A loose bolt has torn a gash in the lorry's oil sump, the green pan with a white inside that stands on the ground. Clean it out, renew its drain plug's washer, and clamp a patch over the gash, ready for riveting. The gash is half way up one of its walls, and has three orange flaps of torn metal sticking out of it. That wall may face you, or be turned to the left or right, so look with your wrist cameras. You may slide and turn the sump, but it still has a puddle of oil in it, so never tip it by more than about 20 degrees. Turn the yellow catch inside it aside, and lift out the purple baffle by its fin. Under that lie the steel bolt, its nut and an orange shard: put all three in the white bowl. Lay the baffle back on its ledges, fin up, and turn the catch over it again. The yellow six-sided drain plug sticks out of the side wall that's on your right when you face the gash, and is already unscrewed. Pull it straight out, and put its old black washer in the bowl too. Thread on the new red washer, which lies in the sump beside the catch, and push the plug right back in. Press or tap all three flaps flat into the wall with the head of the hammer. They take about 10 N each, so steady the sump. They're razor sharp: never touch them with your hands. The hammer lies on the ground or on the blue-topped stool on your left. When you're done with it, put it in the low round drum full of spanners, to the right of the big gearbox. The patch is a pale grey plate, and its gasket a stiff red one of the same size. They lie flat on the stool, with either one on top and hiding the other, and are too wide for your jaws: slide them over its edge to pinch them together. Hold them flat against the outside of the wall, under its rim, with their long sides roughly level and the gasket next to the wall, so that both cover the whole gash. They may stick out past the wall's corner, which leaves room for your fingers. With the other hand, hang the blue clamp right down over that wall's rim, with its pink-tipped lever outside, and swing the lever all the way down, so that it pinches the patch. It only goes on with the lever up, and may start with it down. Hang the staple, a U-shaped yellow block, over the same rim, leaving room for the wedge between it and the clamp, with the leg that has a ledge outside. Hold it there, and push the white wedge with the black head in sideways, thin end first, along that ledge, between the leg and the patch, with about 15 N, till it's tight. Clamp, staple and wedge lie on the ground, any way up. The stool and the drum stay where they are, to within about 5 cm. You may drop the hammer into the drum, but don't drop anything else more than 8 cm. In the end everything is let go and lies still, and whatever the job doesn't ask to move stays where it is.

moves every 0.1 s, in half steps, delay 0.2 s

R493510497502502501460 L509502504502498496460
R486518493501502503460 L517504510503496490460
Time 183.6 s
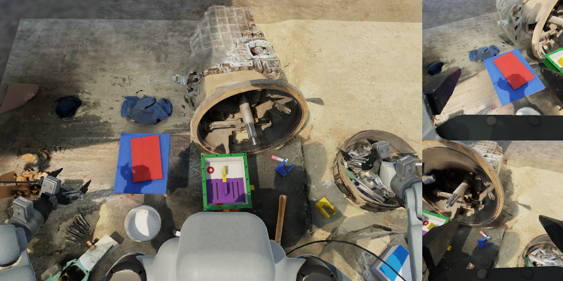C568 R613762354471558576593497537102e629724206 L386760327529555578593504463102e393734184

R478524490500502504460e494480484 L523506511504496487460e502482492
R479522492503504504462e496472485 L521506512505496489462e501468489
R481526489502504501474 L521514508501496489474
R478526490501502503486 L522510509501496489486
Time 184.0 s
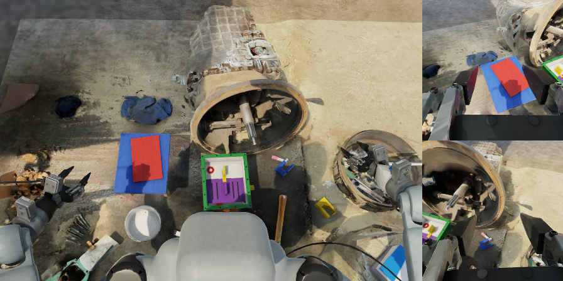C568 R610766353472556578594499534048e627723203 L390760330530550581594498466048e394733183

R478524491503502504500 L522508510503496488500e500484496
R480524490e495482491 L523506511505496489500e498476495
R478526490501502503500e497480492 L522514509501496489500
R478526490500502504500 L524510509503498488500
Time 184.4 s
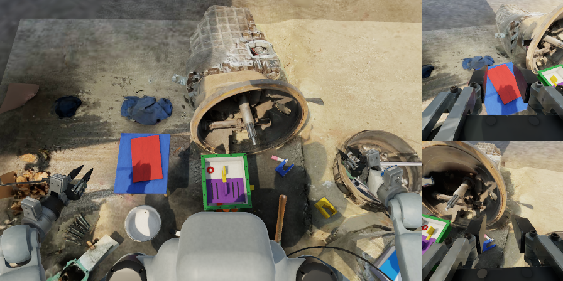C568 R607771351473554580595499532034e626721201 L394761332531546583595491469034e394732182

R478524490502502505500 L522508510503498488500
R482524491503504504500 L522506510503496488500e498488499
R480524490 L523506513503496488500e496484500
R478524491501502503500 L526514510502498487500
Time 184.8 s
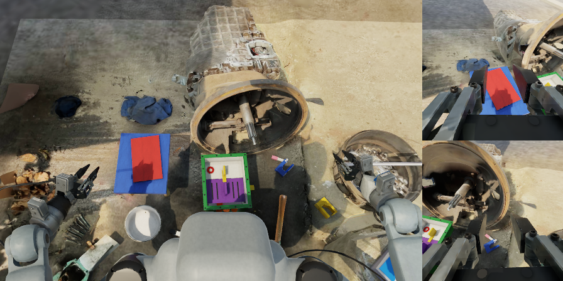C568 R604775350474552581596501530034e625720199 L398762335533540585595484471034e394731182

R478524491503504504500 L525512512502496487500
R478526490 L527508513503496488500
R478524490502502505500 L527506513503498488500
R479522492 L523508511503498488500e496506505
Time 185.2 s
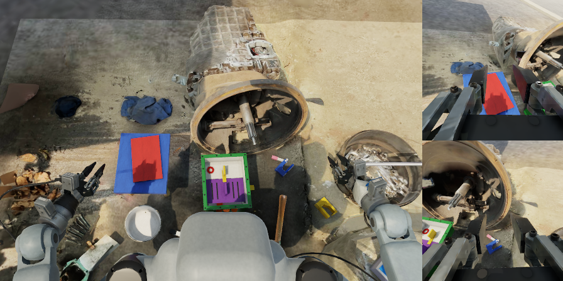C568 R600781348475550583596503527034e624720198 L403765338534536587593476474034e393732183

R482522491501504503500 L524508514503498488500
R481518493503504504500 L527512513499498488500
R479520492 L527510513499498488500
R481522493501502503500 L527510513502498487500
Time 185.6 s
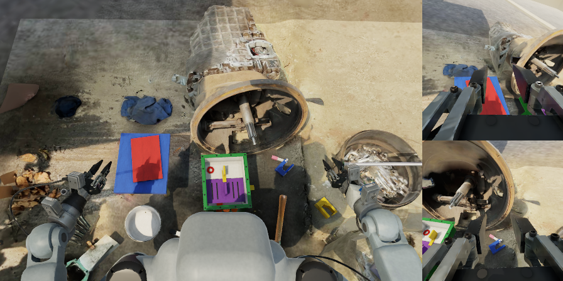C568 R597785347476548584597504525034e624720197 L407767340534533588592469475034e393734184

R481520493503502504500 L527510513502498487500
R478520491503502504500 L527512513502498487500
R484518492 L523508511502500492500
R483516494501502503500 L522510510500500491500
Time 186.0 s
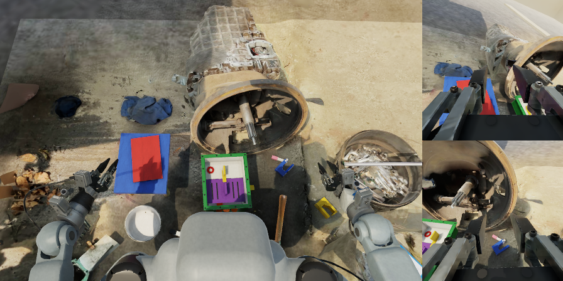C568 R594789345477547585597506523034e624721197 L412769343535529589589462477034e392736186

R485514495 L523510513500500491500
R483516494503502504500 L523514511498500490500
R483516494 L523514513498500490500
R484520492501502503500 L523514513498500490500
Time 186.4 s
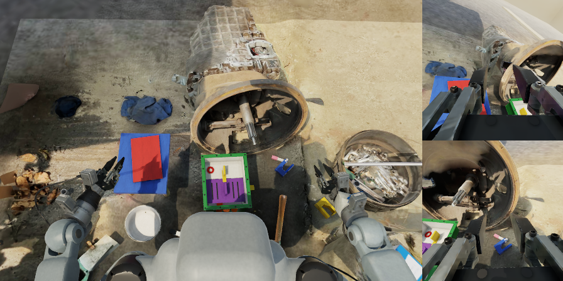C568 R592792344478545586597507521034e624721197 L417772345537527589587456477034e391739188

R483518494501502503500 L523514513498500490500
R480518495503502504500 L521516512498500490500
R484514497 L517512510500500491500
R487516494501502503500 L518514509497500492500
